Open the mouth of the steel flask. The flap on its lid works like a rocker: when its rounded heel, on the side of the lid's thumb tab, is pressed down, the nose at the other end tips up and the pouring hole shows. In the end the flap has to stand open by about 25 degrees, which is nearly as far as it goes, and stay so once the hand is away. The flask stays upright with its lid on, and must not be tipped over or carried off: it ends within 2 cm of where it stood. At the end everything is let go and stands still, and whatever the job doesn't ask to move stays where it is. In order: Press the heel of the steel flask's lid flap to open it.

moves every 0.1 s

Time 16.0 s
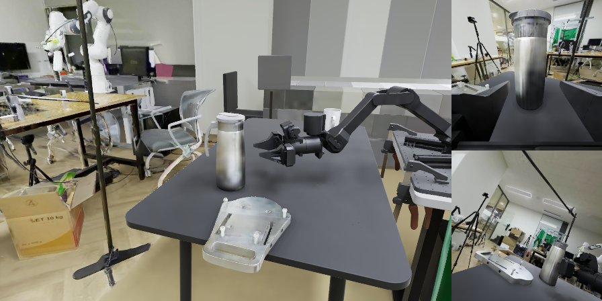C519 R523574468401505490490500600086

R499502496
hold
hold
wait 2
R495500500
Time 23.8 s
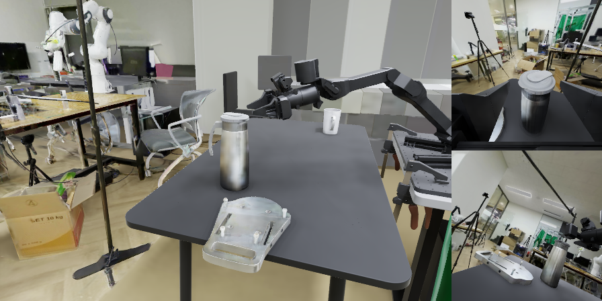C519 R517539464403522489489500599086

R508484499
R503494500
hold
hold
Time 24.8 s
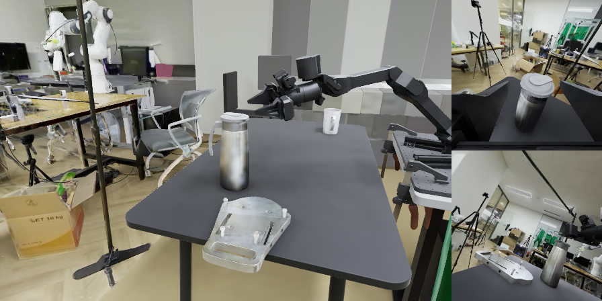C519 R517538462403522488484481597086

R495508494518496504500
R496507495518496504500
R496507496518496504500
R495508496518496504500
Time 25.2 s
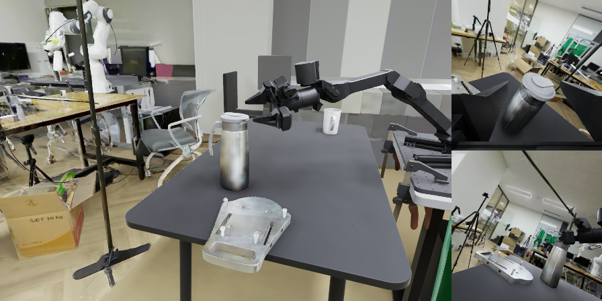C519 R515541461403519487480457588086

R495508496518497504500
R495508496519497504500
R494506497519497504500
R494508497518497504500
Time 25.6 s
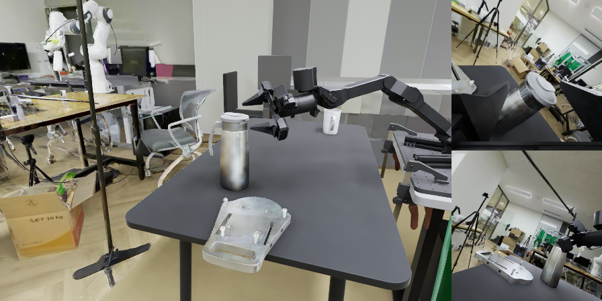C519 R513544459402517486478435573086

R494507498518497504500
R495508498518497504500
R494509499517498504500
R494508499516499505500
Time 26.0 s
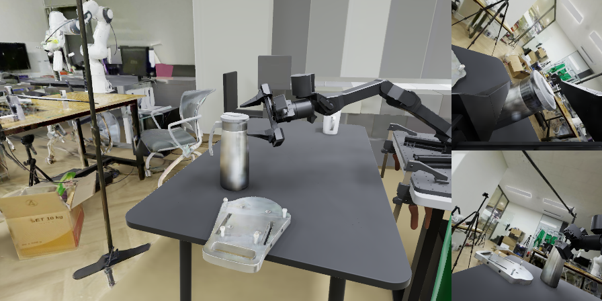C519 R511547459402514486481418554086

R495509498509499504500
R496509498503499502500
R498507498500500499500
R499506499500500497500
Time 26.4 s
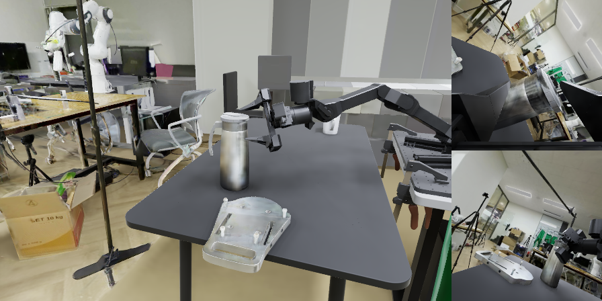C519 R510550459402513486482415550086

R499507500
R499506500
R499507500
R499507500
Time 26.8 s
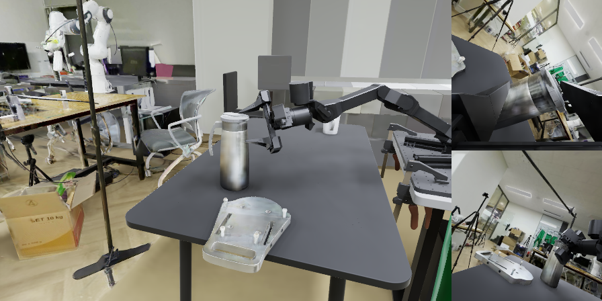C519 R510551459402513486481415550086

R500509500
R500510500
R500508500
R500507500
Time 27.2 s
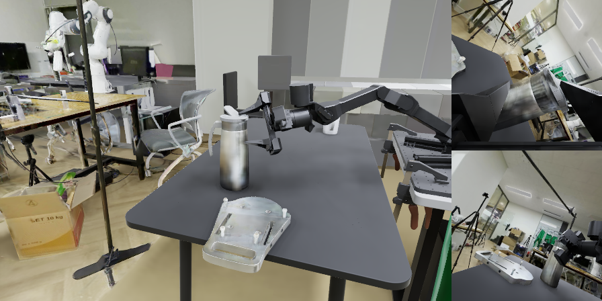C519 R510552458402512486482415550086

R500505500
R500505500
R500502500
R500495500
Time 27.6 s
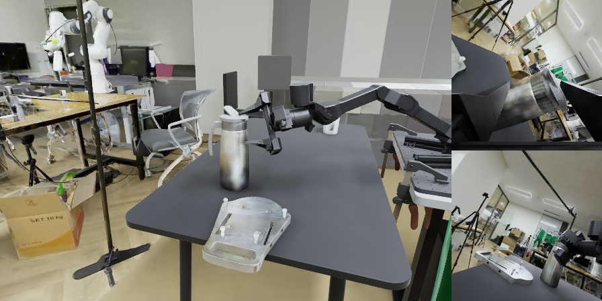C519 R510552458402513486481415550086

R501490500
R501487500
R502484500
R503482500
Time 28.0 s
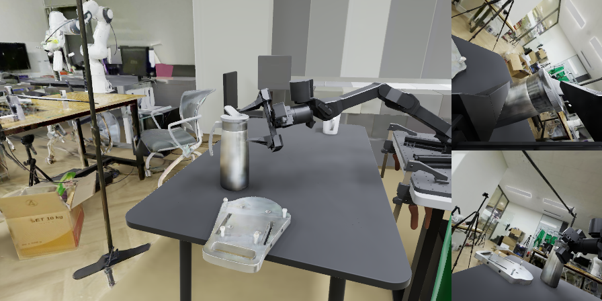C519 R511549459402515486480415550086

R502486500
R504488500
R506486500
R508484500
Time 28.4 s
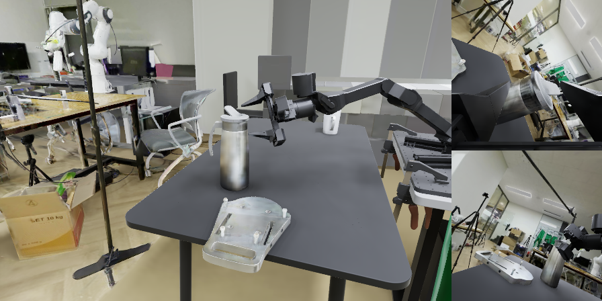C519 R513545459402515486480416550086

R510485501
R511486501
R511486501
R509488500
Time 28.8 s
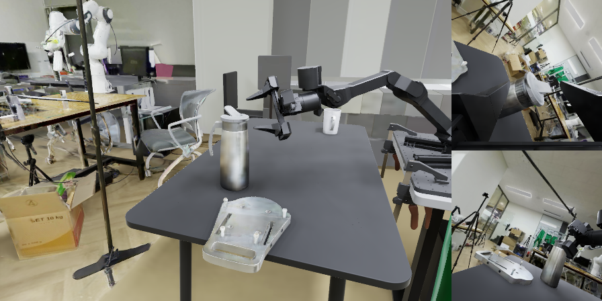C519 R517541459402515486480416550086

R509488500
R510488500
R508489501
R504492500
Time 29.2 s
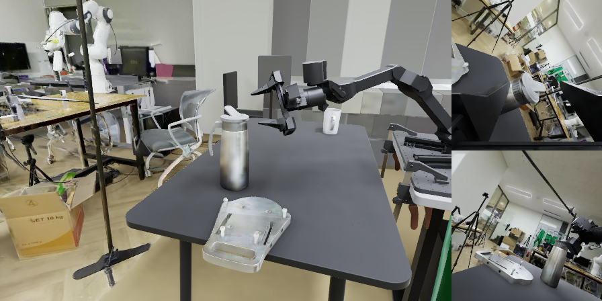C519 R520538460402515486480415550086

R501495500
R500496500
R500496500
R500497500
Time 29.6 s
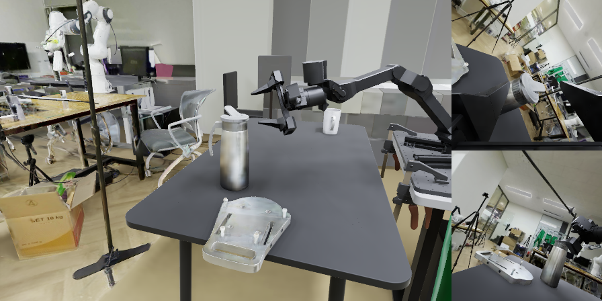C519 R520537460402515486480415550086

R501496500
R501497500
hold
hold
hold
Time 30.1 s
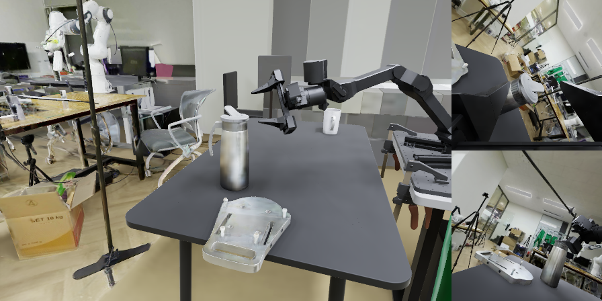C519 R520537460402514486480415550086

hold
hold
hold
hold
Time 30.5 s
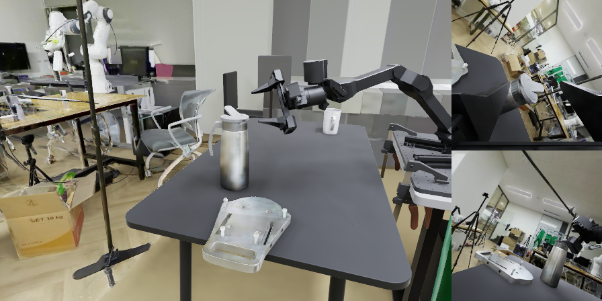C519 R520537460402514486480415550086

hold
hold
hold
hold
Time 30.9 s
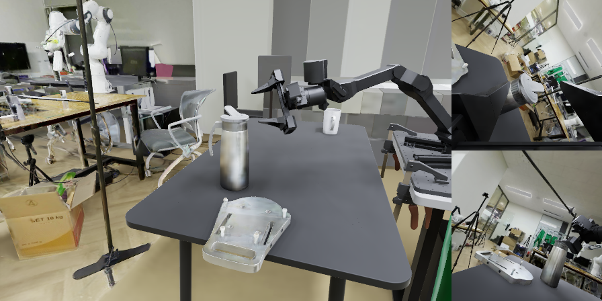C519 R520537460402514486480415550086

hold
hold
hold
